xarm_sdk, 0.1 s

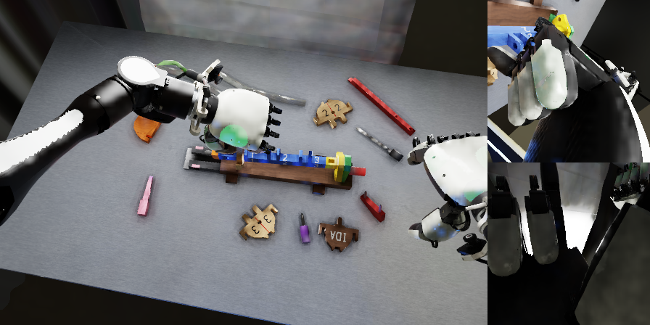R 386 -221 188, 12 51 -85, -98 -5 -17, 89, tips 35 133 69, 38 18 82, 24 77 -1, 40 74 -13, 55 71 -26. L 470 63 88, -18 -11 -98, 2 -99 11, 16, tips 21 -92 81, 23 -54 85, 15 -74 13, 32 -73 3, 49 -72 -7. Camera 152 16 750, 40 6 -92, 14 -99 0
right.set_servo_cartesian([386.1, -221.1, 188.2, -168.7, 29.7, -81.6])
right.set_gripper_position(791)
right.move_thumb(35.1, 133.2, 68.9)
right.move_index(38.0, 18.1, 82.2)
right.move_middle(23.8, 77.0, -0.6)
right.move_ring(39.6, 74.1, -13.4)
right.move_little(54.8, 71.2, -26.0)
left.set_servo_cartesian([469.8, 63.5, 88.3, 173.8, 10.2, -0.1])
left.set_gripper_position(142)
left.move_thumb(20.9, -92.5, 81.5)
left.move_index(22.6, -53.7, 85.2)
left.move_middle(15.5, -73.6, 13.5)
left.move_ring(32.0, -73.4, 2.7)
left.move_little(49.1, -72.4, -6.8)

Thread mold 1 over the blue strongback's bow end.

right.set_servo_cartesian([386.1, -221.0, 188.3, -168.7, 29.8, -81.6])
right.set_gripper_position(834)
right.move_thumb(35.3, 132.6, 69.0)
right.move_index(38.2, 18.8, 82.1)
left.set_servo_cartesian([471.2, 66.1, 89.4, 174.2, 10.1, 0.3])
left.set_gripper_position(199)
left.move_thumb(20.9, -92.3, 81.4)
left.move_index(22.6, -54.2, 85.0)
left.move_ring(32.0, -73.4, 2.8)
